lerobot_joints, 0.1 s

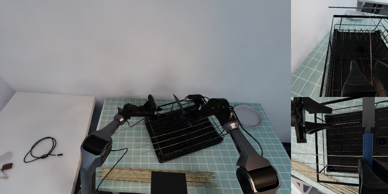R joints 17 98 -95 16 72 -3, 372 -144 248, 25 32 -91, 31 -92 -24, 15. L joints -18 115 -88 -76 44 98, 447 -13 181, 32 -83 -46, -93 -36 0, 34. Camera -50 53 925, 63 4 -77, 6 -100 0
{"right_j1.pos": 17.4, "right_j2.pos": 97.9, "right_j3.pos": -94.6, "right_j4.pos": 15.6, "right_j5.pos": 72.1, "right_j6.pos": -3.4, "right_grip.pos": 15, "left_j1.pos": -17.5, "left_j2.pos": 114.9, "left_j3.pos": -87.7, "left_j4.pos": -76.0, "left_j5.pos": 44.2, "left_j6.pos": 98.2, "left_grip.pos": 34}

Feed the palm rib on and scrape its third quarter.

{"right_j1.pos": 17.4, "right_j2.pos": 97.9, "right_j3.pos": -94.6, "right_j4.pos": 15.6, "right_j5.pos": 72.1, "right_j6.pos": -3.4, "right_grip.pos": 0, "left_j1.pos": -19.7, "left_j2.pos": 117.8, "left_j3.pos": -90.3, "left_j4.pos": -78.7, "left_j5.pos": 41.7, "left_j6.pos": 98.5, "left_grip.pos": 34}
